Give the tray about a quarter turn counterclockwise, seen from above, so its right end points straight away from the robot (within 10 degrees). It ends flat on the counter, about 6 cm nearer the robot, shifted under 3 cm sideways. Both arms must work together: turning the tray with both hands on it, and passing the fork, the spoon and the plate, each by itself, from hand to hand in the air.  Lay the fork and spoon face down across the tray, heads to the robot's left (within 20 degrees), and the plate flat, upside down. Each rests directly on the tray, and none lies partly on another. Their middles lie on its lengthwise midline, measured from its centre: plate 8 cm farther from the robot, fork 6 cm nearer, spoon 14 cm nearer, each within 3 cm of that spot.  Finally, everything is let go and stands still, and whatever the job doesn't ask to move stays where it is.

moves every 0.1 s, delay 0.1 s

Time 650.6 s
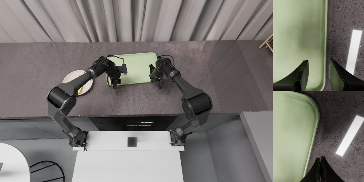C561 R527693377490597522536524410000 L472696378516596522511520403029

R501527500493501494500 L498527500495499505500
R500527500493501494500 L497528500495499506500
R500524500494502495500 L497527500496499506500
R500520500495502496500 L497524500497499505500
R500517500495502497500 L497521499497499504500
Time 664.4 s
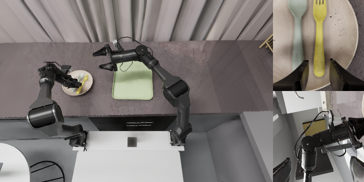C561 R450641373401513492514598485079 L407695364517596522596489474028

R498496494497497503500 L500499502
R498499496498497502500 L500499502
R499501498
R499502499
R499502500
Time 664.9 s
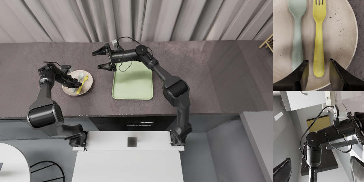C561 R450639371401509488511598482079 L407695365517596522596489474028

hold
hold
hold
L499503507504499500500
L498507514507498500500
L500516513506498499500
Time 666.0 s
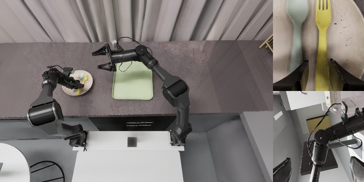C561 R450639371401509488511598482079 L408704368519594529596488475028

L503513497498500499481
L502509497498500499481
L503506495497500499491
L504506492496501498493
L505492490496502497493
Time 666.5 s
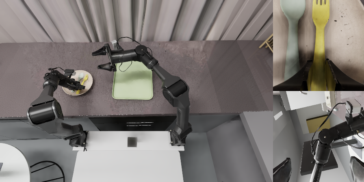C561 R450639371401509488511598482079 L409706368520594529596488474018

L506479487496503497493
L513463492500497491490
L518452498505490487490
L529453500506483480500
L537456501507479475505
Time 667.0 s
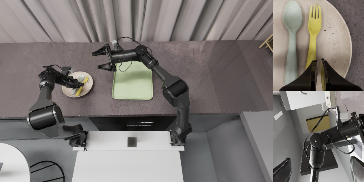C561 R450639371401509488511598482079 L412695366527591532595479478005

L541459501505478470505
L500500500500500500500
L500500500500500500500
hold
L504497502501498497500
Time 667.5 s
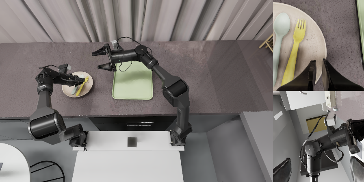C561 R450639371401509488511598482079 L418687366534585541594468488008

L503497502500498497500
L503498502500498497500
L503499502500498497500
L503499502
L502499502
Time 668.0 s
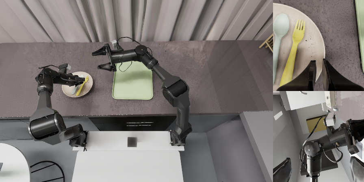C561 R450639371401509488511598482079 L419686367535584542594466489008

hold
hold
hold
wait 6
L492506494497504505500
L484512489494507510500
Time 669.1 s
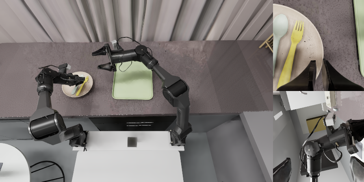C561 R450639371401509488511598482079 L419686367536583542593465490008

L476516486493512515515
L472517485494515518515
L473517487495516518507
L475515488495515517500
L483513492496513513500
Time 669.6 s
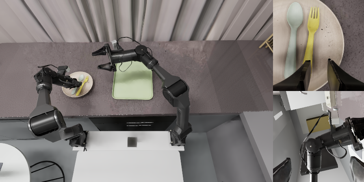C561 R450639371401509488511598482079 L410692363525591532596481479023

L488512495497511510500
L493508497499507506500
L495505498499505505500
L497503497499503503500
L498503496499503503500
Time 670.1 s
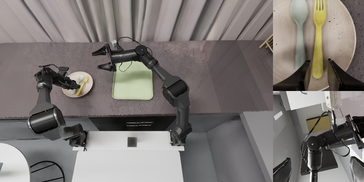C561 R450639371401509488511598482079 L407694362521594528595488471023

L498503496499503503500
L498503496499503503500
L498503497499502502500
L499502498
hold
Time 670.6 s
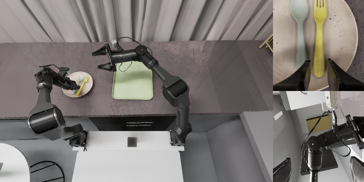C561 R450639371401509488511598482079 L406695362519594527595489469023

hold
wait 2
L501505505502500501505
L501511510503499502505
L503517510
L505521509501500500500
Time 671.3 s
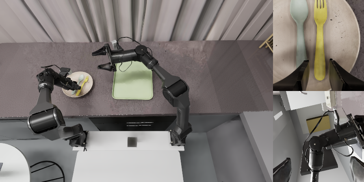C561 R450639371401509488511598482079 L407697363518594529594492468027

L506522506
L506521504499499498500
L506516502
L506513501499500498500
L502508500499500499482
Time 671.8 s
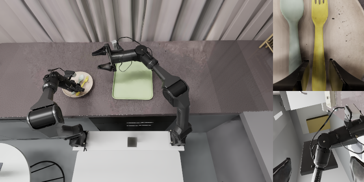C561 R450639371401509488511598482079 L409706364518594528594491468027

L498504500498500500482
L498501500499499500491
L499501500499499499492
L498501500499499499492
hold
L500490496497500498490
L502478491496500496490
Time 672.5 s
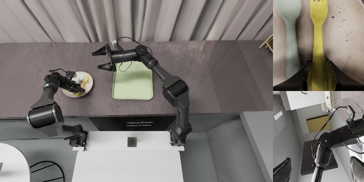C561 R450639371401509488511598482079 L409707364519595527594490467018

L509463494500495492490
L514453499505490489490
L524451504508483483490
L532454506509480478490
L537459504507478473490
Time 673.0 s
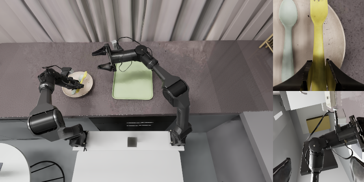C561 R450639371401509488511598482079 L414693363527591532595480477018

L539462503505478470490
L539463502504479468490
L538462502503480467490
L536459502503481466490
L535457502503481465490
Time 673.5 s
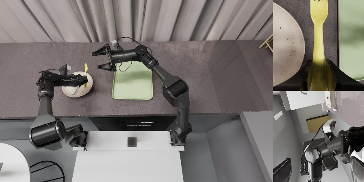C561 R450639371401509488511598482079 L428680365545574550585448501018

L533455501503483464490
L530452501503484463490
L526450501503485463490
L524448500502485462490
L522447499502487461490
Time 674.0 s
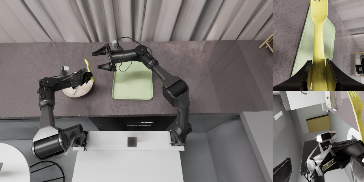C561 R450639371401509488511598482079 L440664365558549565554417515018

L521446498502489460490
L518447499502491460490
L514449500502491460490
L515458502500494466490
L517466503499497471490
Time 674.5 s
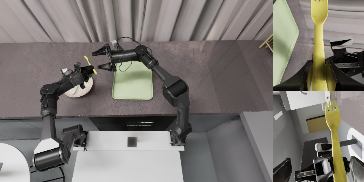C561 R450639371401509488511598482079 L448648364563519576509402517018

L520479505499501480490
L521488506499503487490
L519490500501504492490
L518488494503505495490
L512490495502504496490
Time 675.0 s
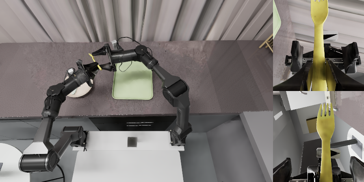C561 R450639371401509488511598482079 L456642365565507576492402516018

L507492498501503496490
L504493500500502496490
L504493500500502496490
L504493500500502496490
L504494500500502496490
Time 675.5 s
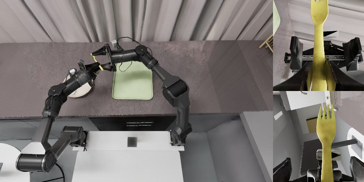C561 R450639371401509488511598482079 L457642364565507575492402516018

L503494500500502497490
L502495499
L502496499
L502496499
L501497499
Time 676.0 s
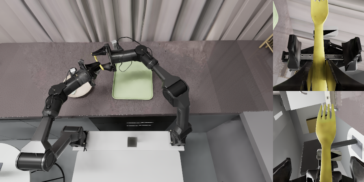C561 R450639371401509488511598482079 L458641365567505574490402516018

hold
hold
hold
R500500500500500500460
R500500500500500500460
R500500500500500500460
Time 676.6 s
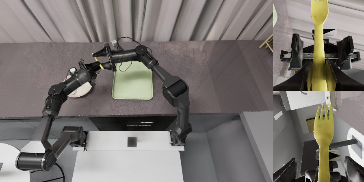C561 R450639371401509488511598482055 L458640364567505574489402516018

R500500500501500500463
R500500500500500500476
R500499500500501500493
R500499500500501500495 L500502500
R501499501500501500495 L500502500
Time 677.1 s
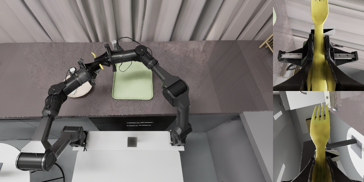C561 R450640371401509488511598482013 L458640365567504574489402515018

R501499501500501500495 L500502500
L503501497500502500527
L505501494500504500527
R501500500 L504501487501506501517
R501501499501500499490 L501500481501507502500
R503509500506499496490 L492508484500504506500
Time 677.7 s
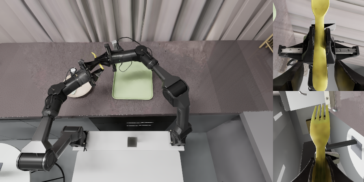C561 R450640372401510489511598482013 L459640362570504571490402515043

R506516501511499493490 L485516487498501509500
R510526504518498490490 L478529500496499517500
R514532505522497487490 L474538510495498524500
R519539508526495485490 L473541513497499529493
R523543508529493483490 L472541514498501531493
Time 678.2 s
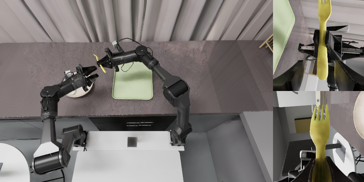C561 R452647372403521489521598501013 L452649359569522569513403518042

R526546506531490482490 L472540514499504532500
R528547505531488482490 L471539513499505532500
R530546505531486481490 L470537512500507532500
R533546506530485481490 L468536511500509533500
R536546507529484480490 L466535510500511532500
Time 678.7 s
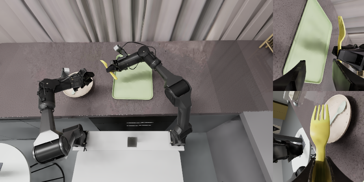C561 R462664373412547489537581546013 L441665361559554560556419518037

R538546507528483480490 L464534509499511532500
R541545508526481479490 L462533508498513532500
R543544508525480479490 L459532507498513532500
R546543508523479478490 L457529506498515532500
R548543508522478478490 L456528505497517531500
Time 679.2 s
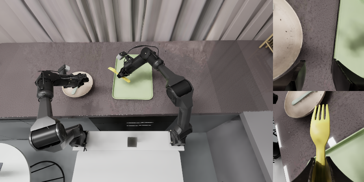C561 R476680375429570490535547581013 L426680363541579545586450509037

R549542508520477478490 L456525504496518530500
R548542508518476478490 L456523504496518529500
R543542507514478480490 L458519504496517526500
R538543507510480482490 L461516504496516524500
R525545505506485485490 L465512504497514521500
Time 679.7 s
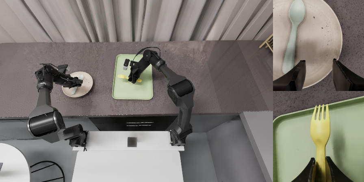C561 R491693377450586492512516598013 L411689363521593529598482488037

R514547504503489487490 L469509504498512519500
R507541500500493490490 L474505504499509515500
R503533497499495492490 L478503504500508513500
R505522497499497494490 L483502504501505509500
R509515499499498494490 L487502504501503507500
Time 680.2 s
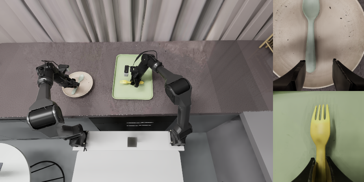C561 R493703376458590489501513599013 L403693363511597520597495474037

R512512501499499494490 L489503504501501506500
R513510502499500495490 L489503504501501506500
R513510503499500495490 L490502504501501506500
R512510503499500495490 L490500504502501506500
R511510502499500495490 L490498504503500506500
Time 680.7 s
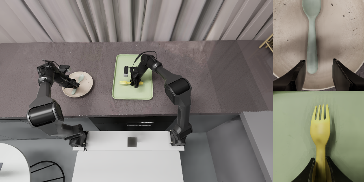C561 R493703376458590489500513599013 L402695363511598518596494473037

R511510502499500495490 L490497504503500506500
R511510502499500495490 L490497504503500506500
R511510502499500495490 L490497503503500506500
R510510501499500495490 L492498503503500505500
R507509500499500496490 L495498503503500503500
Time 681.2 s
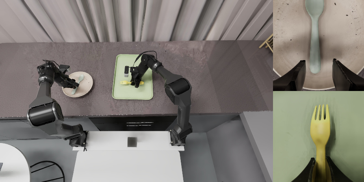C561 R494704376459591489500512599013 L401695364508598518596497473037

R504506500 L498498501
R502504499
R501502499
hold
hold
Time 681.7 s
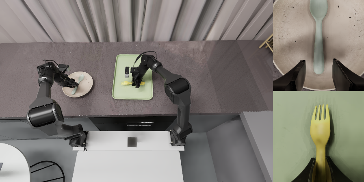C561 R496706377462592488500513599013 L400694364506598520596500472037

hold
hold
hold
hold
R500499499500500500516 L499506506502500501500
R501499499500500500516 L498513512504499501500
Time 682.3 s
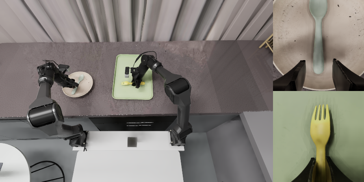C561 R496706377462592488500513599015 L400695364506598520596500473037

R504491498500500500511 L500520512504499501500
R508483498501500501500 L503525509
R511476501502501501500 L504526506499500499500
R513471504504501502500 L504525504
R510472506505501502500 L504520502498499498500
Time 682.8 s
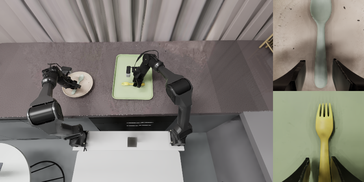C561 R499703376462592488501514599027 L400703367504597523596502473037

R507473507506501502500 L505517500498499498500
R502479506506501502500 L503510499497499498473
R499485505505501502500 L501506499497499499473
R498490504504501502500 L500503500498499499486
R498492504503500502500 L500502500498499499491
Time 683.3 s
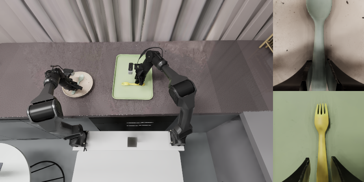C561 R501696377461592492502510599027 L401707366505598521596501473019

R498492504503500502500 L500503500498499499491
R498493504503500501500 L500502500498499499491
R498493504503500501500 L500502500
R498494504503500501500 L500503500
R498495503 L501503499
R498497502 L501502499
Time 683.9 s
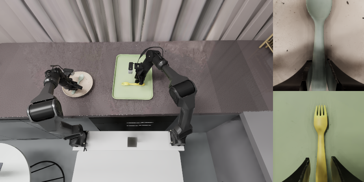C561 R501695377460591493502509600027 L400707367505598521596501474019

L501502498
L501502498
L501502498
L501502498
L501502498
R490496499498504505500 L504489494498500498490
R480492498495507509500 L507477489497500496490
R469487498493512513540 L515463493501496491490
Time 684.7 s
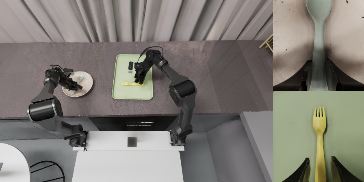C561 R500694378459591493504509600027 L401707366506598518597499474019

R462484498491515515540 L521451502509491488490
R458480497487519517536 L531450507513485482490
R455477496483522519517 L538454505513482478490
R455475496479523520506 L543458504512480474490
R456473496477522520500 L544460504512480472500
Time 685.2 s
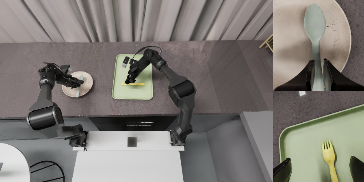C561 R486686376440580493523526594079 L412692365523594527597479490009

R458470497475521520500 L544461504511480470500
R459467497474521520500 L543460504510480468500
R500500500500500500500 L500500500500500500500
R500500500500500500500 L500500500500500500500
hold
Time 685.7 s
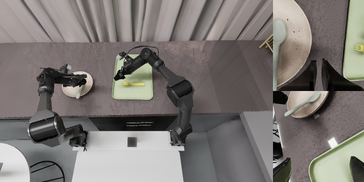C561 R474679374428568490535549580079 L424685364539584539589455508007

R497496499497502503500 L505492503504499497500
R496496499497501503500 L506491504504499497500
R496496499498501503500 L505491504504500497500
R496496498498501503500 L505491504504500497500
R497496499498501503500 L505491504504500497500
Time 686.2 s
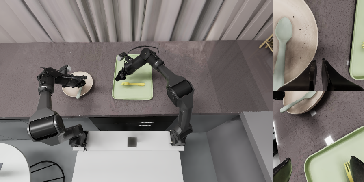C561 R475679374429569491536548580079 L423686364538585537590456508007

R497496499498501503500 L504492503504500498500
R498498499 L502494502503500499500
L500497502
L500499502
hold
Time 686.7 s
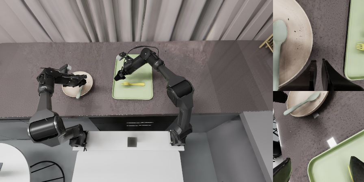C561 R474678373427567490535550579079 L425684364540583540588454507007

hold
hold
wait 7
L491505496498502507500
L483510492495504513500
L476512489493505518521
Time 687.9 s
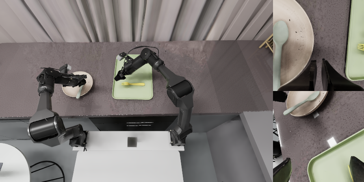C561 R474679374427567490535550579079 L423684364538584539590457507007

L475514488492506521521
L476516487491506522510
L476517487490506522500
L478517488490505519500
L480516489491504517500
